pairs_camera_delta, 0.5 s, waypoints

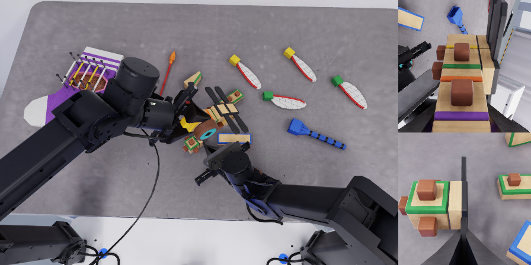R 24 46 822, -51 -45 74, 81 -54 22, 5. L 6 -21 617, 79 9 60, 54 -57 -62, 31. Camera 824, 0 -39 -92

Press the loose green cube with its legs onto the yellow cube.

R: position x=+110 y=-64 z=-64 rotation rx=+21.3 ry=+25.4 rz=-7.2 grip=-5 | L: position x=+0 y=+0 z=+0 grip=-15
